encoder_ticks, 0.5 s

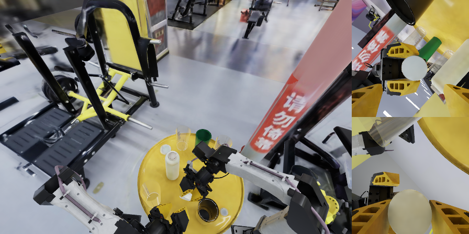R joints 48 92 69 -59 -58 42, 93 11 200, -59 62 -51, -10 -69 -72, 43. L joints -116 63 41 -39 -67 76, 42 44 219, 74 -58 -34, 23 70 -68, 74. Camera -84 46 844, 68 5 -73, 8 -100 1
2598,3098,2833,1381,1387,2531,43,724,2766,2520,1610,1288,2912,74

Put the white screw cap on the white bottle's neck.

2598,3098,2833,1381,1387,2531,33,881,2755,2431,1917,1392,3184,68
